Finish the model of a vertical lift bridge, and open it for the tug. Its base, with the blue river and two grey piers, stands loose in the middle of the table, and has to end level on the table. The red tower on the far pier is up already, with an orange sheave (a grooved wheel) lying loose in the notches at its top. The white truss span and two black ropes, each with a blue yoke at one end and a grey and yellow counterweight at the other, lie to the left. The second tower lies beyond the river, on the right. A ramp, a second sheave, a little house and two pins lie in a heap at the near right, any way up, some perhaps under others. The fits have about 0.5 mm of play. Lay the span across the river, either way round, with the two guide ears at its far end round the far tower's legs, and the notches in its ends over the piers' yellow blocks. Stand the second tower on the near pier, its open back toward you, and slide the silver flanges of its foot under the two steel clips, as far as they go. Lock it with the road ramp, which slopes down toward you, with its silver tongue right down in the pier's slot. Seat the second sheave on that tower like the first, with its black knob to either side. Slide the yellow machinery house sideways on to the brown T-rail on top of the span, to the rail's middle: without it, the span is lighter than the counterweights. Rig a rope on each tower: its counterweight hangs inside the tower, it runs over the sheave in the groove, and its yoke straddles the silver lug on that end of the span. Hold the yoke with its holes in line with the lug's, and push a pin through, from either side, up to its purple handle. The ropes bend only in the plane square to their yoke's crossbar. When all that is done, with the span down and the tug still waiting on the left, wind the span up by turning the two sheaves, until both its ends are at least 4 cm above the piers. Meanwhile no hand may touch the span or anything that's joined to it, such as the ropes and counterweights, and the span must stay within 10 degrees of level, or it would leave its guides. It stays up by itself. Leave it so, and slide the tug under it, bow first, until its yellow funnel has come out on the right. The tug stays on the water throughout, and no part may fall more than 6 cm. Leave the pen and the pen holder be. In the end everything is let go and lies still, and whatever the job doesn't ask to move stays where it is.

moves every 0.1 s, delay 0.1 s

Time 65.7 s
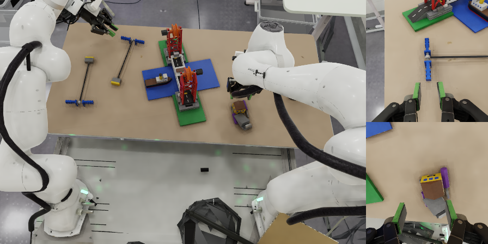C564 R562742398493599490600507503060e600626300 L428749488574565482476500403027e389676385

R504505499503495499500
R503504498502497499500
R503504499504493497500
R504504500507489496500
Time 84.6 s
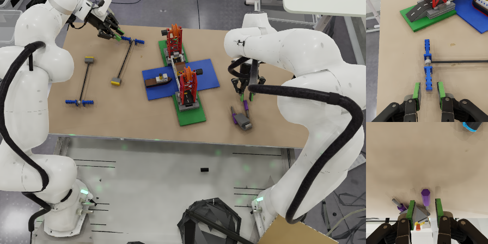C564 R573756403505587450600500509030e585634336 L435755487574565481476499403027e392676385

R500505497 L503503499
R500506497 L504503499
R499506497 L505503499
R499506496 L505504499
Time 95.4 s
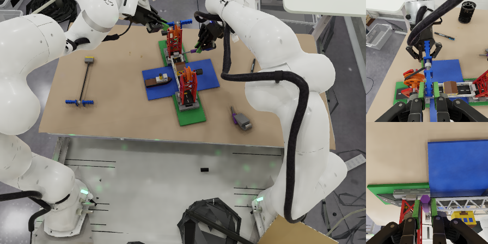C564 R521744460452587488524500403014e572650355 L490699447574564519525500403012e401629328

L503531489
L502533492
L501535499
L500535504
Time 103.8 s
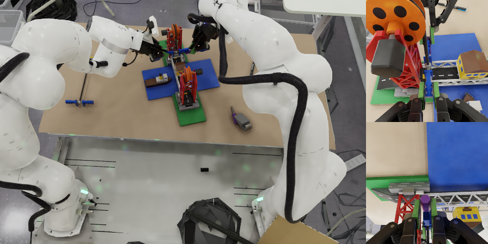C564 R514744458452587488524500403014e570651354 L488741452574564519525500403012e408637347

R491500497
R492500498
R492500498
R494500498
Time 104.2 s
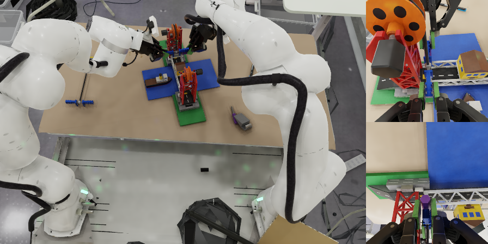C564 R511743457452587488524500403014e569651353 L489741452574564519525500403012e408637347

R493500498
R493500498
R494500498
R496500499 L500501501500501500514
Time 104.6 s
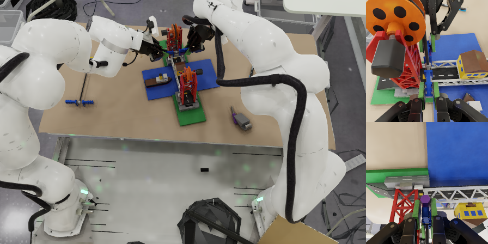C564 R509743457452587488524501403014e569651353 L489741452574564519525500403012e408637347

R497500499 L500500501501501500511
R497500499 L500500500500501500511
R497500499
R497500499
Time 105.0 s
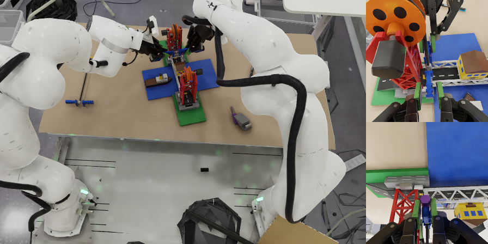C564 R509743457452587488524500403014e568651353 L489741452575564519524500403023e408637348

R497500499
R497500499
R498500499
hold
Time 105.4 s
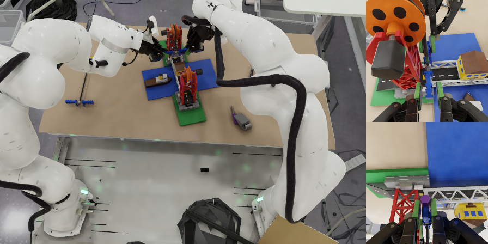C564 R509743457452587488524500403014e568651353 L489741452575564518524500403023e408637347

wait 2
R498501499
R498502499
R498502499
R498502499
R498502499
R498502499
R498502499
R498502499
R498502499
R498502499
R498502499
R498502499
R498502499
R498502499
R498502499
R498502499500500500514 L490492498
R498502499500500500512 L480484495
R503494501500500500512 L470482490
R512485505 L468487487
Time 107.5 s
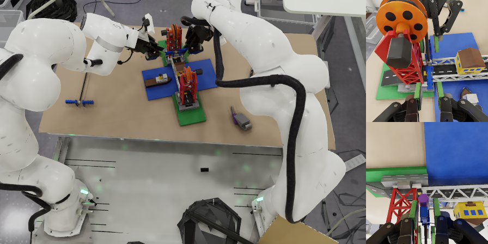C564 R508744456452587488525500403024e568651353 L483737451575564518524500403023e406635344

R516480505 L472493488500501500500
R513481502500498500534 L473497487501502500500
R511485503501496500534 L471503485500503500500
R513484504502495500530 L468507482
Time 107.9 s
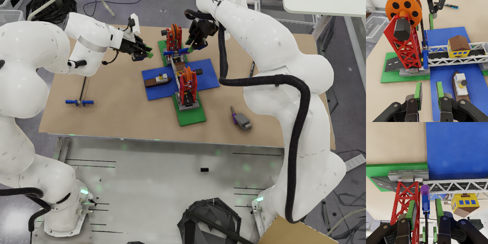C564 R511737457451587488526501403034e570649352 L471734446575564517522500403023e401631337

R511488503502496500521 L478503489
R511496494502494500512 L479502489501502500500
R512503488503490500500 L477504487
R516503485504489500500 L466506484500503500500
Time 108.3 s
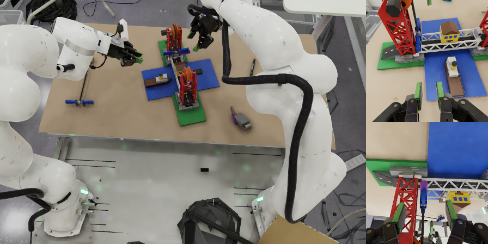C564 R515734456452587486535504406060e572648352 L461736440575564515520500402023e398630333

R512499490503493500500 L477502488
R512501488503493500500 L480502489
R514504485504490500500 L477504488501502500500
R518504481504489500500 L467506483
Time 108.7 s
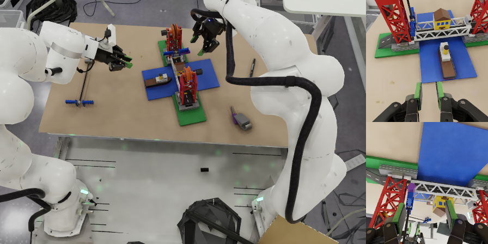C564 R519734451454587483547508412060e574645349 L450738435575564513517500402023e395628329

R513500487503493500500 L477502489
R513501488503493500500 L480503489500502500500
R514504485504491500500 L476504487500503501500
R518504480504490501500 L465505484500503500500
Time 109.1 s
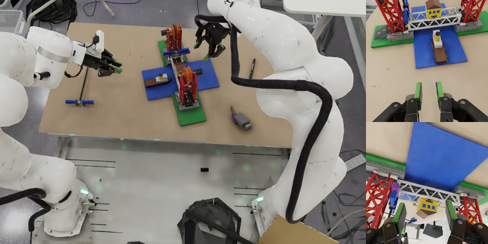C564 R524735445456588481558511419060e576641345 L440740429576564511515500401023e393628326

R513501487503493501500 L477502489
R513502488503493500500 L481503490501502500500
R515504486504490500500 L476504488
R518503480504489500500 L466504483500502500500
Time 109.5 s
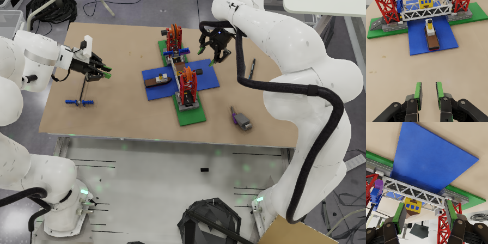C564 R528737438457588479567515428060e579638341 L429741424576565509512500401023e391627324

R513500487503493500500 L477502488
R512502488503493500500 L481503491500502500500
R514504485504490500500 L476505489501503500500
R518504480504489500500 L465506484
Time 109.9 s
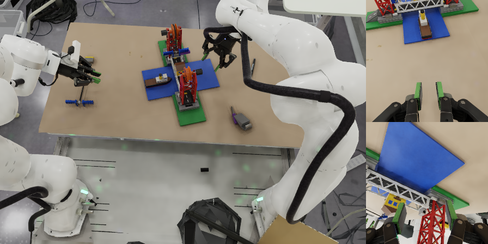C564 R533737432460589477576519438060e582635337 L419743419576565507509500400023e389627321

R513500487503493500500 L476503490
R512502488503493500500 L481503491500502501500
R515504486504491500500 L477504488500503501500
R518504480504489501500 L465504484
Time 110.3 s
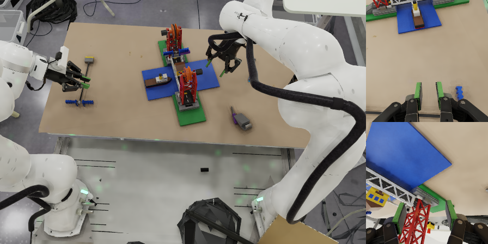C564 R538739426462589475583521449060e585633333 L408745413576565505507499400023e387627321

R513501487503493501500 L476503490501502499500
R513502488503493500500 L480504491
R515503486504490500500 L476505490500503501500
R517503480505489500500 L465505485
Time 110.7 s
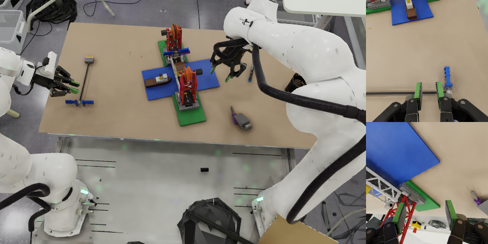C564 R542740419465590474589524461060e589631329 L397746408576565503504500400023e385627321

R513501487504493500500 L477502490
R513503487503493500500 L480504491501502500500
R514504485503490501500 L475506489500503500500
R517503481504489501500 L464506485500503500500
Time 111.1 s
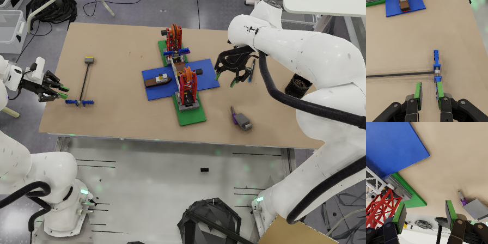C564 R547741413467591474593526474060e593629324 L387748403576565501502500400023e383628322

R513500488503493500500 L476503491
R516502483504491500500 L493501499
R521505477505486500500 L502500502
R517504480504490501500 L500500502
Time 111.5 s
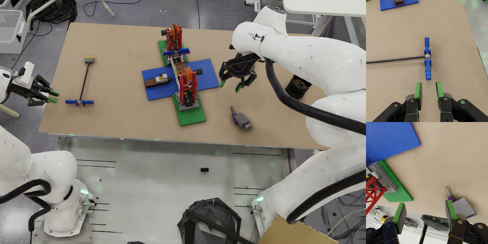C564 R552742406470592473596528490060e597628318 L379749399576565499499499400023e381628324

R517502481505490501500 L500500502
R520504479506485501500 L500500502
R517505481504490500500 L500500502
R517502481504491501500
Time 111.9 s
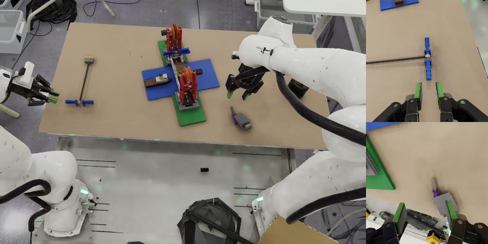C564 R559743397474593474595529509060e603627311 L379749399576565499500499400023e381628324

R518504482504487500500
R517504480504489500500
R515501485504492500500
R513502488503492500500
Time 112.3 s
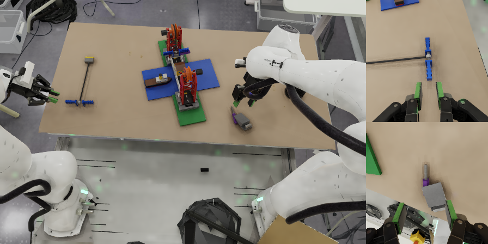C564 R565744390477594475592529524060e609627303 L379749399576565499500500400023e381628324

R512503488503493500500
R510501491503495501500
R508501492502495500500e502501487
R507502494502496500500e500501491
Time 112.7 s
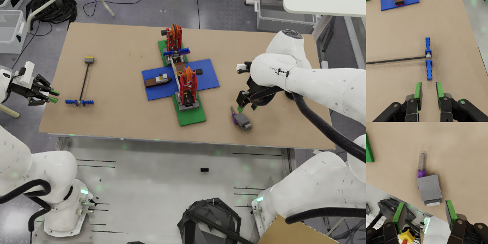C564 R568745385478595476590529534060e612627298 L379749399576565500500500400023e381628324

R505501497
R505500496502495501500
R506501495503491500500
R508502494504489500500
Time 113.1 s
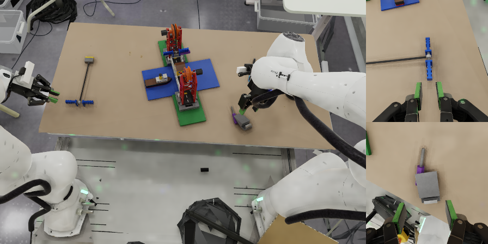C564 R569745383480595476587529541060e612627295 L379749399576565500500500400023e381628324

R506501496504492500500
R503500498502497501500
R502500500
hold
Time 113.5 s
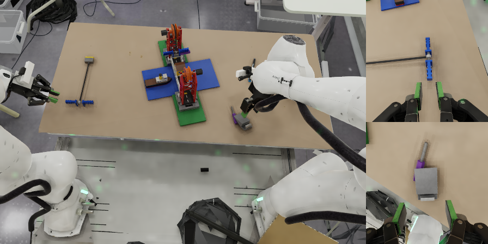C564 R571746382481596478583527549060e614628293 L379749399576565500500500400023e381628324

hold
hold
R499510498
R497518496
R497519496
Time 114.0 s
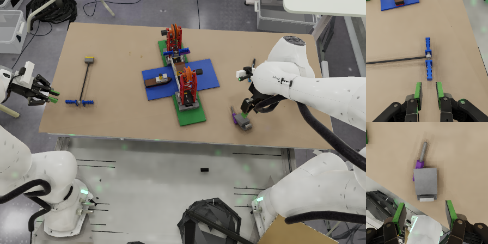C564 R571748381481596478583528549060e614628293 L379749399576565500500500400023e381628324

R497514499
R498510499
R498512498
R498511498
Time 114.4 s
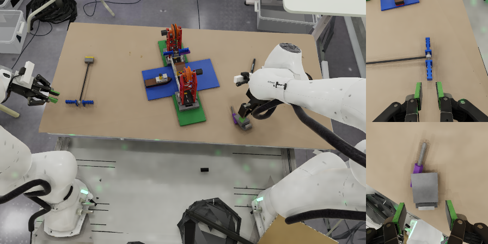C564 R570753380481596478583528549060e612627296 L379749399576565500500500400023e381628324

R498508499
R498506499
R498507499
R499507499
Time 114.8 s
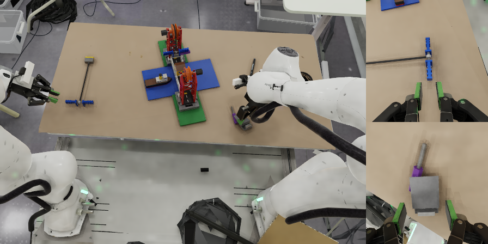C564 R569756379481596478583528549060e611627298 L379749399576565500500500400023e381628324

R499506499
R499503500
hold
R500500500500499500460
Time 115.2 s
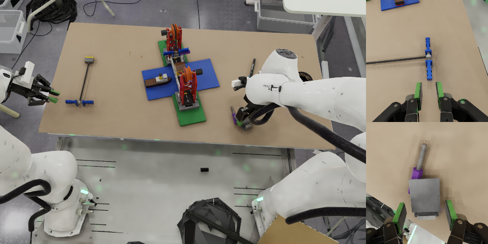C564 R569758379481596478583528549060e611627299 L379749399576565500500500400023e381628324

R500500500500499500460
R501500500500500500460
R501500500500500500460
R501501500500500500460
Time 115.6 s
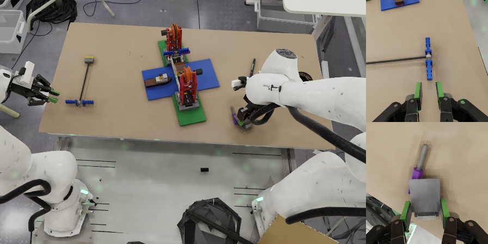C564 R569758379481596478582528550044e611627299 L379749399576565500500500400023e381628324

R500501500500500500460
R500501500500500500460
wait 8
R500485500
R500469500
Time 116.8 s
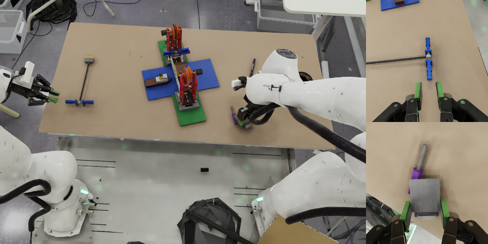C564 R569758379481596478582528549044e611627298 L379749399576565500500500400023e381628324

R507471508502494496490
R515487515503488493490
R520507525504485490490
R520507531504485491490
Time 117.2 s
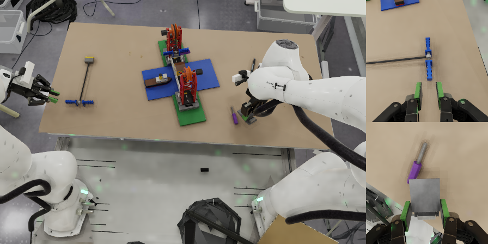C564 R572751383489597479577521560044e612627296 L379749399576565500500500400023e381628324

R513500519503492495490
R514500517502492495490
R517502520503489493490
R514502520503492494490
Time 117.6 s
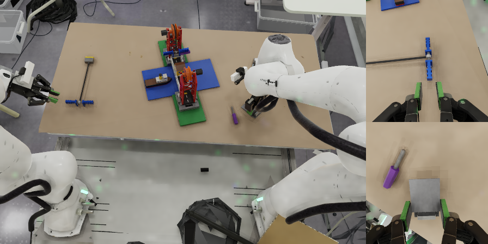C564 R579753392501598483568512572044e607626304 L379749399576565500500500400023e381628324

R511502516502493496490
R511500514502492496490
R513500516502493495490
R509501514502495496490
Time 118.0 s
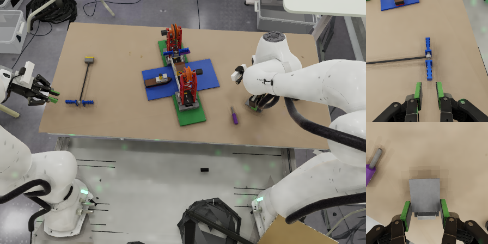C564 R584755398510599486560505580044e604626309 L379749399576565500500500400023e381628324

R506499509502497498490
R505500505502497498490
R503503503501496498490
R502504503501497497490
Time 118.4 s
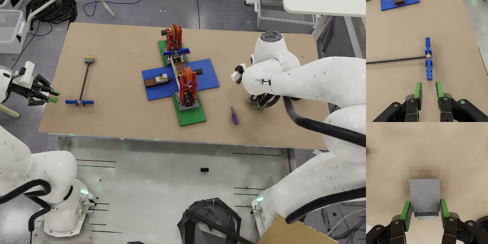C564 R586756401514598489555502584044e602626311 L379749399576565500500500400023e381628324

R501504502
R500503502
R500505501
R500503501
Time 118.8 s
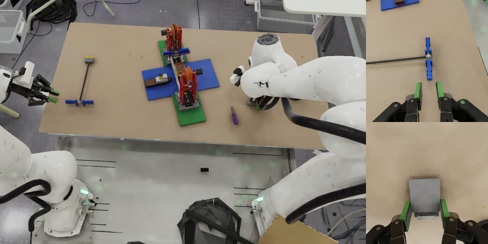C564 R586759402516598489553500585044e601627313 L379749399576565500500500400023e381628324

hold
hold
hold
hold
R500499501501500500518
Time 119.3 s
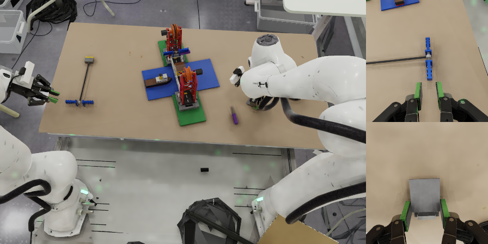C564 R586760402516598489553500585044e600627314 L379749399576565500500500400023e381628324

R500499500501500500518
R501499500500500500518
R501498499500500500511
R500497500
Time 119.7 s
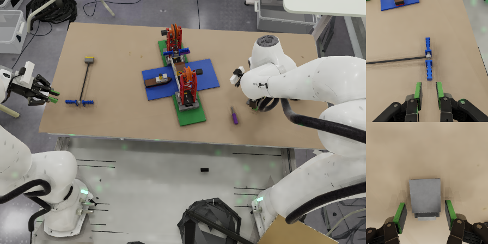C564 R586760402516598490553500585060e600627314 L379749399576565500500500400023e381628324

hold
hold
hold
hold
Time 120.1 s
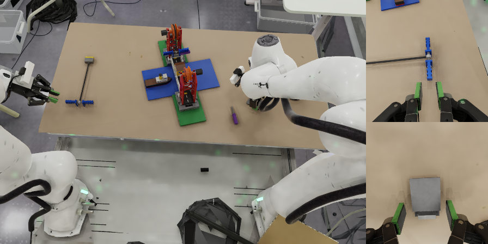C564 R586759402516598490553500585062e601627313 L379749399576565500500500400023e381628324

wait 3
R499491501
R497483502
R496472502
R496469500
R497480500503523498500
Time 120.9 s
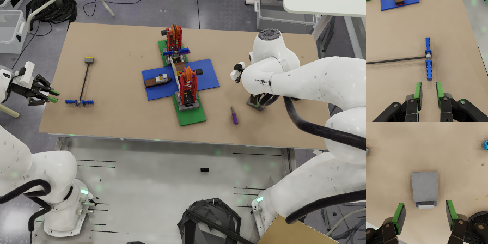C564 R585752403516598491553499585062e603626309 L379749399576565500500500400023e381628324

R499494499507546496500
R499504500508553494500
R498503501508553494500
R498501501508551495500
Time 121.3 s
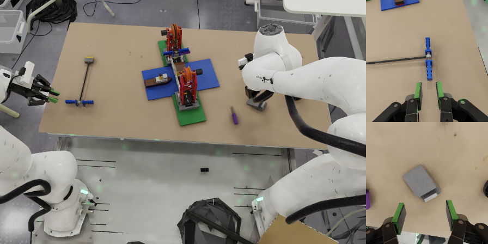C564 R585748403516598490592489536062e603626307 L379749399576565500500500400023e381628324

R499501501505532497500
R498501500505533497500
R498501500508547495500
R499501501509553494500
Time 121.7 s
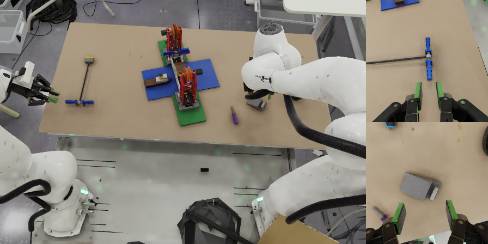C564 R585748403516598490595482476062e602626307 L379749399576565500500500400023e381628324

R498502500509554494500
R498502500508552495500
R498502500505532497500
R498501501505533497500
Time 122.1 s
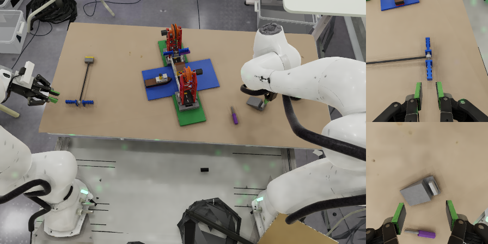C564 R585748403516598490553483417062e600626307 L379749399576565500500500400023e381628324

R499501501508547496500
R499501501509554495500
R497501500509554495500
R500502499507534503500
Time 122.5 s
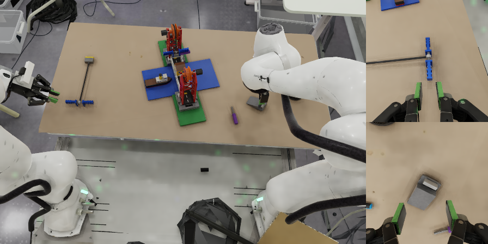C564 R585748403516598490489492401062e600626306 L379749399576565500500500400023e381628324

R502502498507514512500
R504502496508505517500
R505502495508504516500
R501503497508505516500
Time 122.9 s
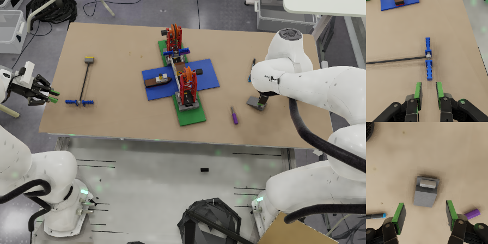C564 R587748402499600498466498406062e603626299 L379749399576565500500500400023e381628324

R502503497508505516500e508502480
R503502497508505516500e510503480
R503501497508505516500
R503501497509505516500
